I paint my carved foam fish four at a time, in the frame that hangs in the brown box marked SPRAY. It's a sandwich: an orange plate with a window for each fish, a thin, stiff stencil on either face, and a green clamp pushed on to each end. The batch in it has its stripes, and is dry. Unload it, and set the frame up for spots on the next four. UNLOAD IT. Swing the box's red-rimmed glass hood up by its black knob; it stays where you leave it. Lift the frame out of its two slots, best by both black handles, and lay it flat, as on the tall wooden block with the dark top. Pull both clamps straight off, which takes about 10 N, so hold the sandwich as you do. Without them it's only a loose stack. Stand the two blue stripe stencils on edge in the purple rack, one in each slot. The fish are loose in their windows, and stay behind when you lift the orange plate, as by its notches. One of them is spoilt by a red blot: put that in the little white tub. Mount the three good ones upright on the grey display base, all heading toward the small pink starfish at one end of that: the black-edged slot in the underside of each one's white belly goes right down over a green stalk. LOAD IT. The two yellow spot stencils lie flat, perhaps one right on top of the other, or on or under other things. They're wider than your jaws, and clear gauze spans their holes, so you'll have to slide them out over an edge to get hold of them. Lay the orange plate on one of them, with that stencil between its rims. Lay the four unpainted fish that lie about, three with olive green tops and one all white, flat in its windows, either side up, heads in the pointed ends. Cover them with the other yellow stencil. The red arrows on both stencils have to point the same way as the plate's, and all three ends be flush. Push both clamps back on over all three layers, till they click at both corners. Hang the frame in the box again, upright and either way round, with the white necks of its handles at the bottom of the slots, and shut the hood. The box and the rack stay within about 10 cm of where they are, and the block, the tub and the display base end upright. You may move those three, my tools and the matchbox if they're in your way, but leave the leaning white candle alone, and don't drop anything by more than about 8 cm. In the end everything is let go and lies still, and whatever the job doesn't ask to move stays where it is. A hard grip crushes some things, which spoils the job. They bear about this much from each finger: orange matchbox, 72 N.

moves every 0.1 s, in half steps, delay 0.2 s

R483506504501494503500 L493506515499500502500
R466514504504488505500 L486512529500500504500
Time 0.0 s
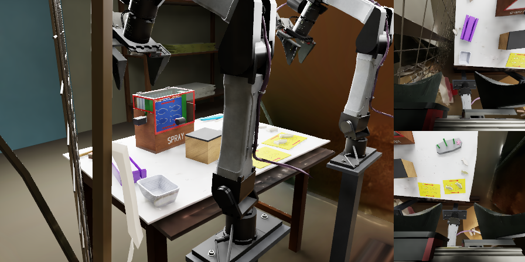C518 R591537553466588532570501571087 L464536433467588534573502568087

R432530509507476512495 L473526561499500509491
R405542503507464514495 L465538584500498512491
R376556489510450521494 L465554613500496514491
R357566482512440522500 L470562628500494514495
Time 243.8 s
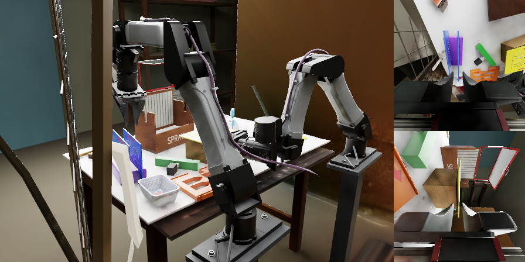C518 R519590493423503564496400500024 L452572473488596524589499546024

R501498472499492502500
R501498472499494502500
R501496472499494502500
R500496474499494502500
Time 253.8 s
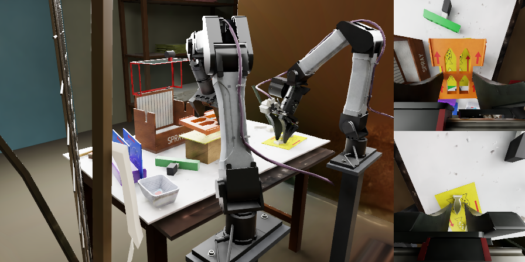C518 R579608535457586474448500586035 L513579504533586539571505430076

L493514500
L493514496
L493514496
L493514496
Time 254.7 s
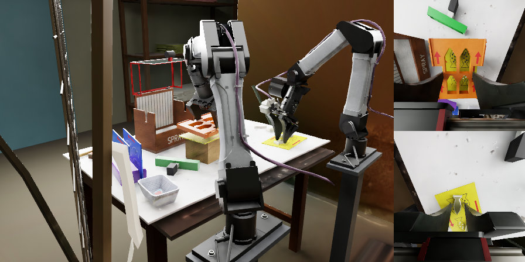C518 R579608535457586474448500586035 L511582506533586540574504433076

hold
hold
hold
hold
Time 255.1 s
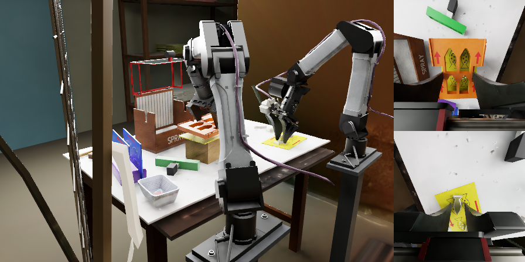C518 R579608535457586474448500586035 L511582506533585540574503432076

hold
L500502500
L500506500498500499490
L498510499496498500490
L500514500494498498490
L500514500
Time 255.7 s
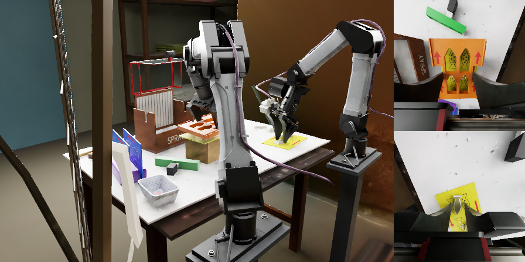C518 R579608535457586474448500586035 L511583506534585540574503432076

L500508500
L500504500498500499490
hold
hold
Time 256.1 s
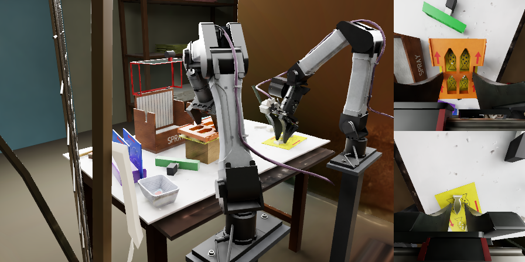C518 R579608535457586474448500586035 L511585506534586538574500433076

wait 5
L500496500
L500496500
L500498500
L499500502
L499502502498500499490
L499506502
L499506502
L500500504
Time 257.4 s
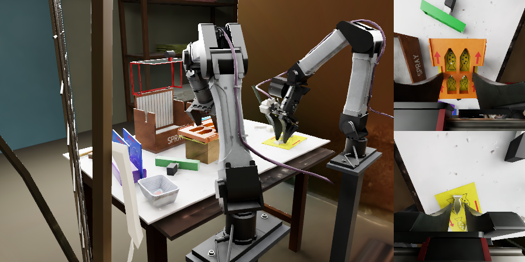C518 R579608535457586474448500586035 L512586506535586537574499433076

L500500504
L500500504
L500498504
L500498504
L500500504
L500500504
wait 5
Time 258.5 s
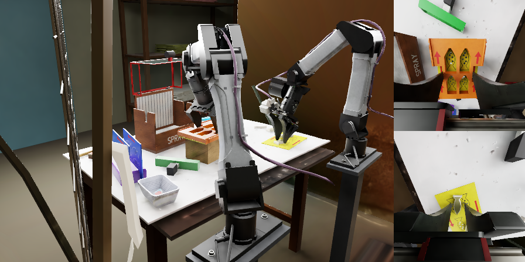C518 R579608535457586474448500586035 L511587506535586536574498433076

L502500501499500502514
L500500500499500502509
L500500500499500502507
hold
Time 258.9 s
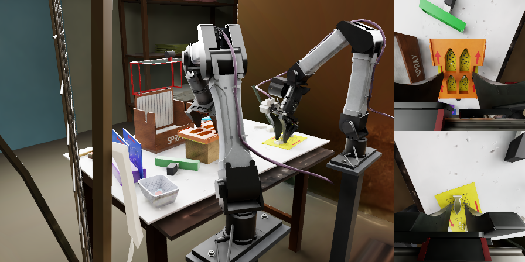C518 R579608535457586474448500586035 L511587506535586537574498433081

hold
hold
L501492498502500501500
L501484498
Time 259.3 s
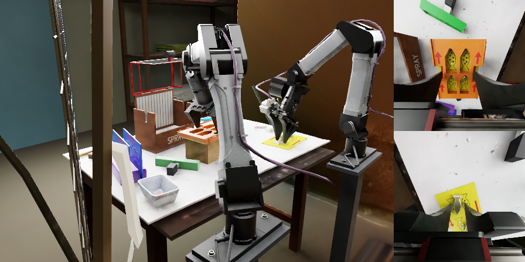C518 R579608535457586474448500586035 L511587506535586537574499433085

L499474497506500502500
L501462498508500503500
L500460496508500503500
L500452496511500502500
L500454496511500502500
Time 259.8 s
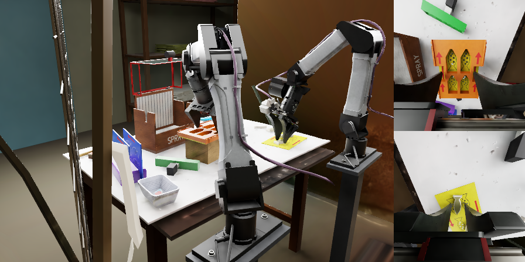C518 R579608535457586474448500586035 L511586507535586537574499433085

L500454496509500504500
L500456496509500504500
L500458496509500504500
L500458496509500504500
L500458496508500503500
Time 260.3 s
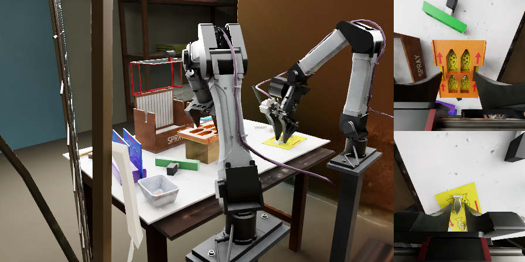C518 R579608535457586474448500586035 L511586507535586538574499433085

L500466496508500503500
L499482497
hold
L499508497
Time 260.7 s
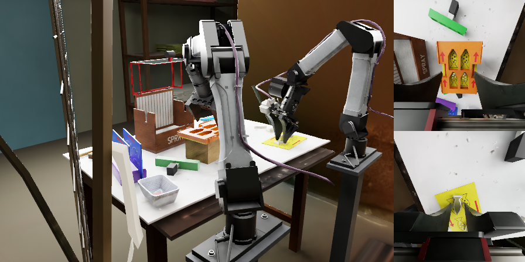C518 R579608535457586474448500586035 L511580507534584542574504433085

L499510497
L499508497
L499508497
L499508497
L499508497
L499508497
L499506497
L500504500
hold
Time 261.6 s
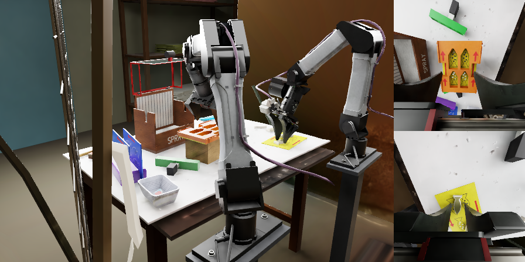C518 R579608535457586474448500586035 L511580506533585542575503433085

hold
R500500500500500500474 L488496490497496501500
R500500500500500500474 L476490478497492501500
R500500500500500500485 L456478450496482502500
L435464424495472504500
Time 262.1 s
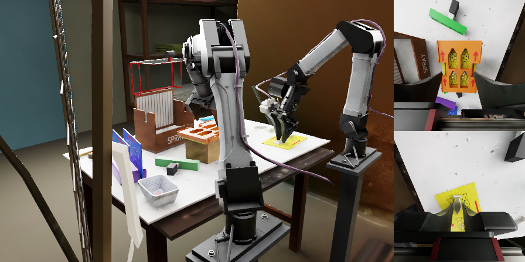C518 R579608535457586474448500586020 L511580506533585541575503434085

L416450398495458504500
L405446382495448504500
R498492503503500502505 L401460369493436503500
R495484504507500504500 L400472367492428502500
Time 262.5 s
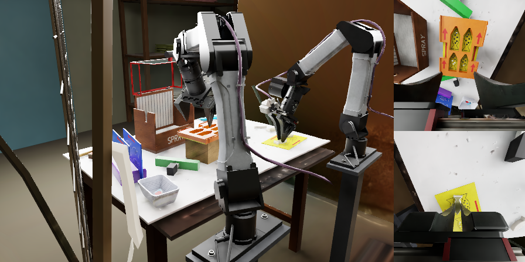C518 R579608535457586474448500586014 L499575491524587544585503448085

R492472509511500509500 L404486364493418500500
R490460512514500511500 L406494361494410498500
R467448507509496508500 L412502367498406496500
R445440505504492505500 L414506375500402496500
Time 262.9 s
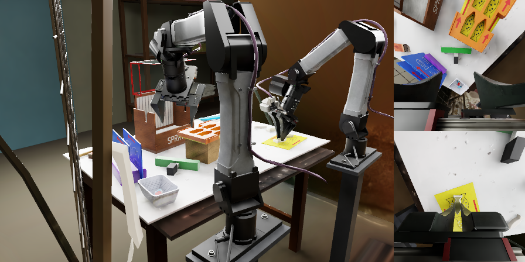C518 R578605536454586477448495586014 L483571468503588547599504486085

R406414501501486506500 L423512402503412495500
R381400492500484504500 L427516424504420493500
R367394474498482503500 L444514450504438493500
R361394460496484502500 L457512463504452493500
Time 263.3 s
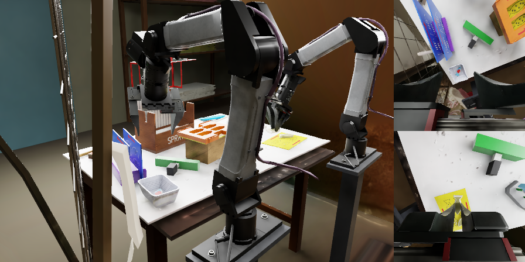C518 R568593535455585474442494581014 L469572450481587546595503532085

R356410443497484501500 L477506480503470495500
R353426429498486499500 L488502490502482497500
R354456413498488496500 L494500494501490498500
R357480408500492496500 L494498494500492500500
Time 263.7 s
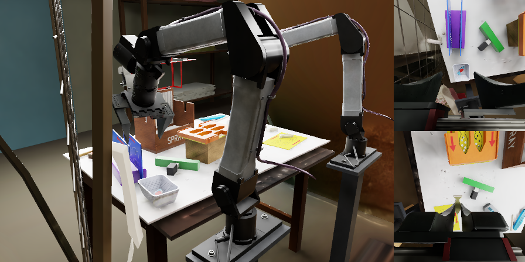C518 R547579528458585467432495573014 L464574447476587544588500548085

R379502410502496494500 L494498494500494500500
R399512416502498494500 L494498494500494500500
R436522444 L496498495
R460532470 L497498498
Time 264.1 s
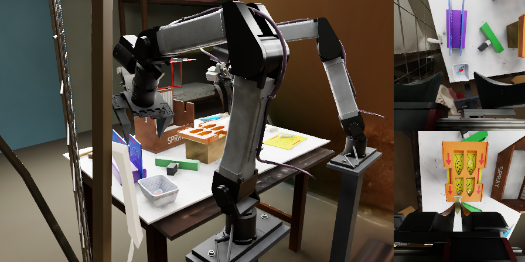C518 R524576512463585462425497566014 L464574446475587543587500550085

R478522490503506499500
R489516498502504497500
R496516495
R494514494
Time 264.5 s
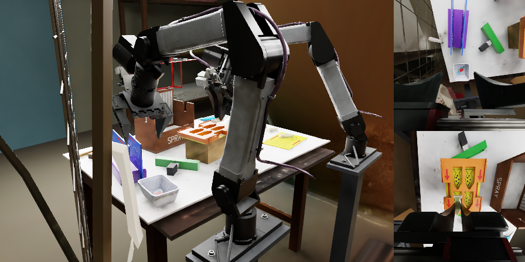C518 R518578507463585462425497566014 L464574446475587543586500551085

R496510495
R496508495
R495506497
R495502497
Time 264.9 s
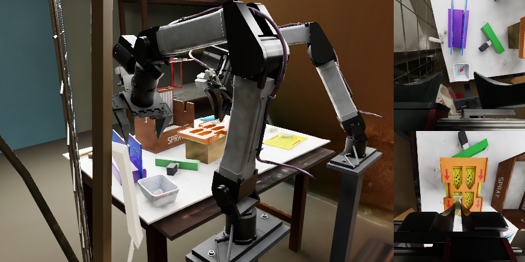C518 R518579507464585462425498567014 L464574446475587543586500551085

R496498500
R496494500
R496494502
R497496501
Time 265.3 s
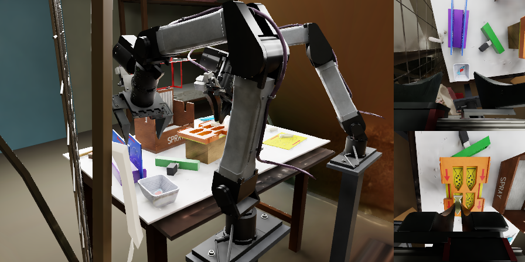C518 R518580506465586463426498567014 L464574446475587543586500551085

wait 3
R500502500
R499504497501500503500
R499510497
R505516496
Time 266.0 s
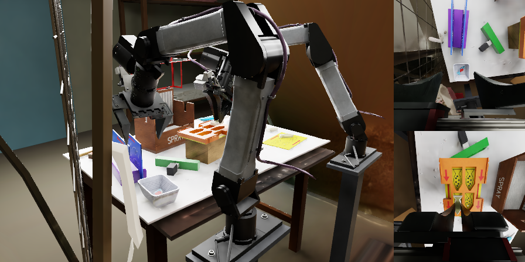C518 R517580506464586463426498567014 L464574446475587543586500551085

R513522494
R514520497499500494500
R512512496
R511510498
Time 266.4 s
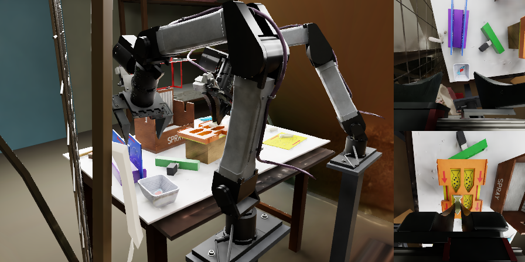C518 R516582506463585463426496567014 L464574446475587543586500551085

R511510498
R511510498
R511510498
R509508497
R506504499
hold
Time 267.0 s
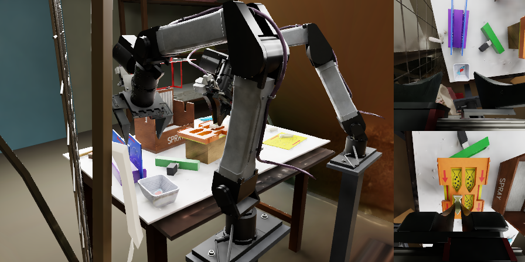C518 R517583506464586463426498567014 L464574446474587543586500551085

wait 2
R500496500
R500496500
R500494500
R500494500
R500494500
R500494500
R500494500
R500494500
R500494500
R500494500
R500496500
hold
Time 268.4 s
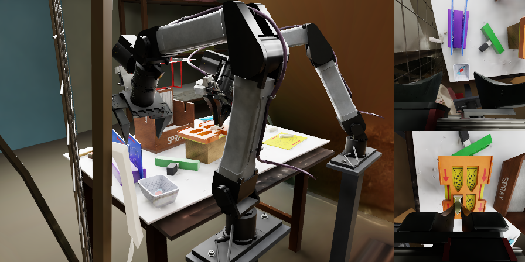C518 R518583506465586463426498567014 L464574446474587543586500551085

hold
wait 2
R500504500
R500506500
R500504500498500499514
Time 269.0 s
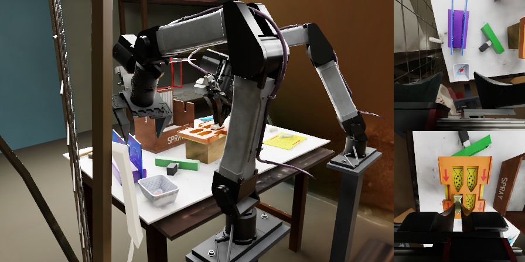C518 R518583506464586463426498567014 L464574446474587543586500551085

R500502500498500499513
R500500500498500499509
hold
hold
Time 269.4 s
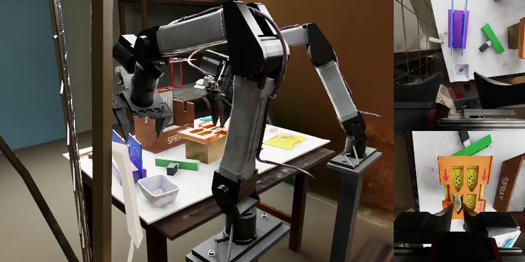C518 R518584506464586463426498567027 L464574446474587543586500551085

hold
R500494500500500500500
R500488500501500503500
R497474501502500508500
R497460501502500511500
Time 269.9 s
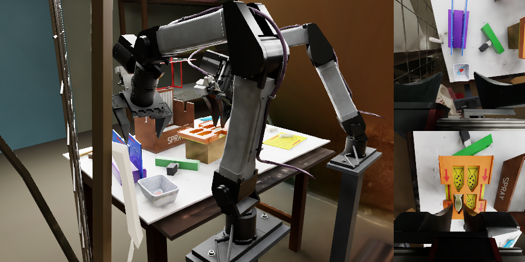C518 R518584506465586463426499567027 L464574446474587543586500551085

R497458501502500511500
R497464501502500508500
R497478501
R496484502
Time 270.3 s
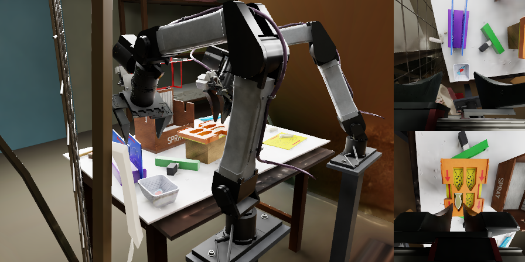C518 R518580506462585463426496567027 L464574446474587543586500551085

R494484501
R493484500
R492484502
R493484503
R494488501
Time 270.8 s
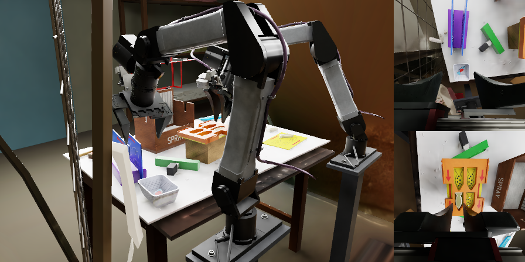C518 R518579505462585463426496567027 L464574446474587543586500551085

R497492501
R497494501
R497494501
R499496502
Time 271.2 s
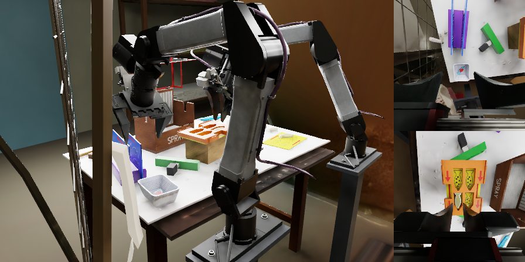C518 R518578506461584463426495567027 L464574446474587543586500551085

hold
hold
hold
hold
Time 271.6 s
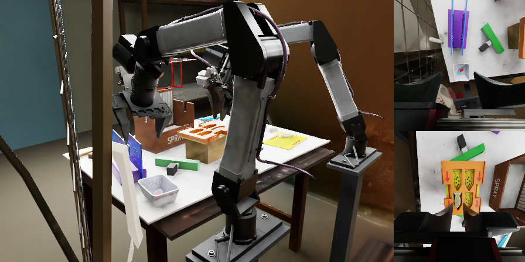C518 R518577506460584463426494567027 L464574446474587543586500551085

R508498517499506502500
R514494533496512502500
R533490559491526506500
R551496583485536505500
R582516601481544500505
R599530605479546499505
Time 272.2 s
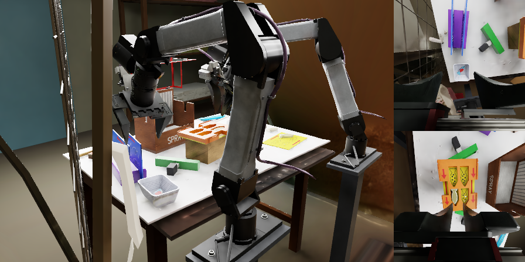C518 R521573514451581467434491574027 L464574446474587543586500551085

R615558591480540494505
R621576578481534493500
R627592561484528492500
R630596553488526492500
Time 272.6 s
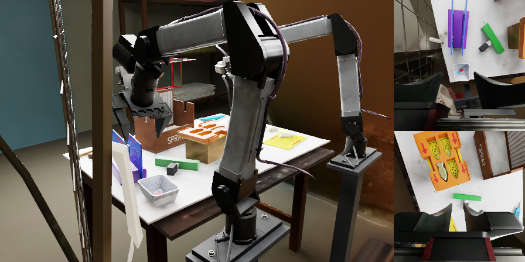C518 R538576532442577474455496589033 L464574446474587543586500551085

R633590548494526491500
R635584549499526490500
R636578555505530489500
R641574558510532485500
